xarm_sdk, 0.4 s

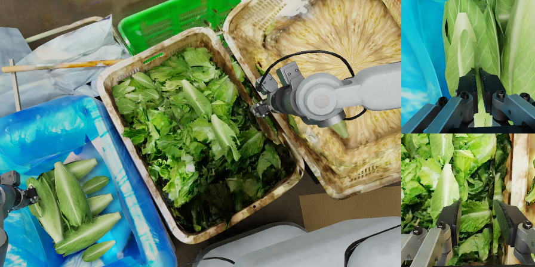R 441 -87 536, 35 12 -93, 25 -97 -3, 39. L 397 627 400, 7 1 -100, 16 -99 0, 5. Camera 155 176 1378, 29 -9 -95, -30 -95 0
right.set_servo_cartesian([440.9, -86.8, 535.6, -178.0, -21.9, 14.0])
right.set_gripper_position(327)
left.set_servo_cartesian([397.1, 627.3, 400.3, -179.9, -4.2, 9.5])
left.set_gripper_position(45)

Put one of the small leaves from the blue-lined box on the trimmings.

right.set_servo_cartesian([440.8, -86.7, 535.5, -177.9, -21.9, 13.9])
right.set_gripper_position(336)
left.set_servo_cartesian([395.3, 625.1, 423.6, -180.0, -4.0, 9.4])
left.set_gripper_position(0)
